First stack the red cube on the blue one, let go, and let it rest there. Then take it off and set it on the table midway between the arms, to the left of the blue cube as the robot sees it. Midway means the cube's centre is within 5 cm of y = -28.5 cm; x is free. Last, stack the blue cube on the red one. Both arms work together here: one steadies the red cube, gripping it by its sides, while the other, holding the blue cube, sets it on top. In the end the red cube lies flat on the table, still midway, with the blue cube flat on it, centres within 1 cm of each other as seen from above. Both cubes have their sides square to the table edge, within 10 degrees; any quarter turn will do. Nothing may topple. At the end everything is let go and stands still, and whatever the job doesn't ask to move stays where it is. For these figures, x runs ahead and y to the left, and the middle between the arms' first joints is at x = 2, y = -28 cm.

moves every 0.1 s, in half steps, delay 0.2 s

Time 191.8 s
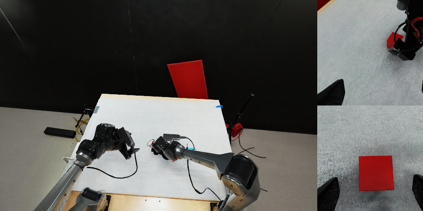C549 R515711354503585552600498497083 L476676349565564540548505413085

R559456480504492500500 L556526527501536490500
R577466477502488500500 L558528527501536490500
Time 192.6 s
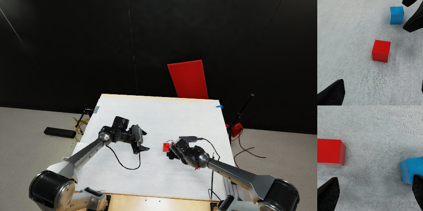C549 R535704347498585552600498507083 L491691357579560512516499401085

R552494499504490502500 L541534510501526484500
R544494497504490502500 L537530508501524486500
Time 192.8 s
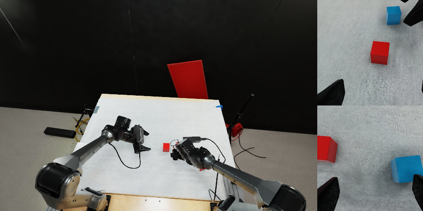C549 R539704346496585552600499509083 L493694358581558507511498401085

R532494500502492502500 L530518506501518488500
R526492500502494502500 L526512504501516490500
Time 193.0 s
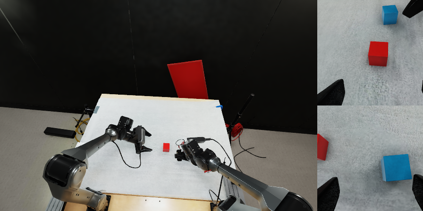C549 R542704346495585552599499511083 L495697359582556504506497400085

R522492501504494502500 L524510503501514490500
R520492501504494502500 L522510501501512490500
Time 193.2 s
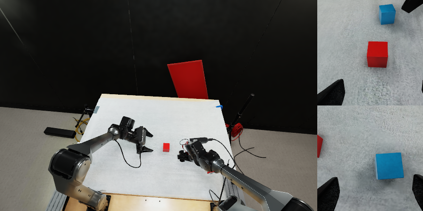C549 R545704345494585552599499513083 L497699359584555500502497400085

R520492501 L520508501501510490500
R518492501 L520508501501510490500
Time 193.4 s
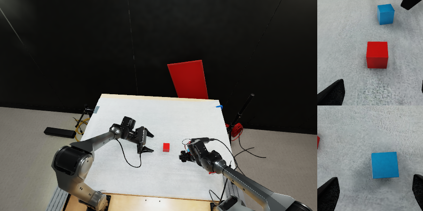C549 R547704345494585552599499514083 L498701359584554498500497400085

R518492503 L518508501501510490500
R518492503504496502500 L518508501501512490500
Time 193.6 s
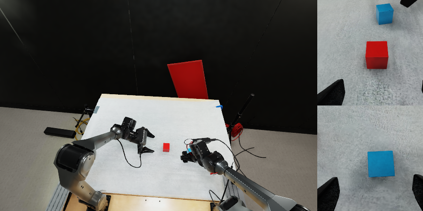C549 R549704345493585552599499515083 L499703359585552496498497400085

R512492503 L516502501502510492500
R506492504 L514496501502506494500
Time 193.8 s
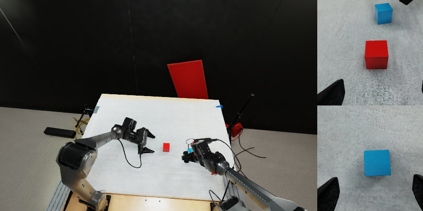C549 R550704345493585552599499515083 L499704359586552495496497400085

R502492504 L512492499500504494500
R500490504 L512492499500504494500
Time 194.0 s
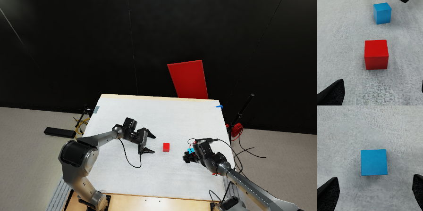C549 R551705344492585552599499516083 L500704360586551494495497400085

R500490504 L510492499500504494500
R502490504 L510492499500504496500
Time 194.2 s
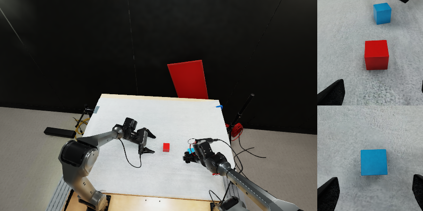C549 R551705344492585552599499516083 L500704360586551494494498400085

R502492502 L508494500
R500496502 L506498498
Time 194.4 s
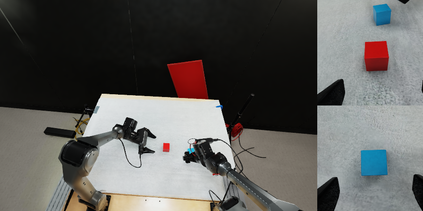C549 R551704345492585553599500516083 L500704360587550493494498400085

hold
hold
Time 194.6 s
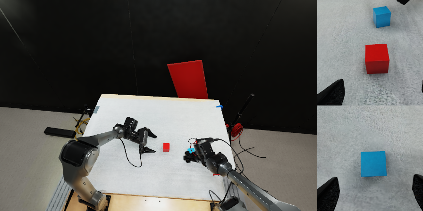C549 R551703345491584553599500516083 L501703360587549493493498400085

hold
hold
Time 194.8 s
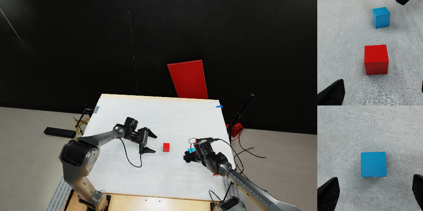C549 R551703345491584553599500516083 L501703360587549493493498400085

R498520508498500500488 L520516503502498494487
R497538518498500500488 L538534504501498488487
R498556526498500500494 L556546503503496482494
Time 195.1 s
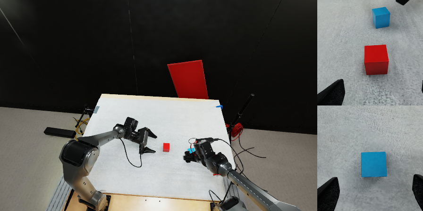C549 R551703345491584553599500516080 L501704360587549493493498400082

R496564530 L562550500503494480500
R496556528 L556540499501494482500
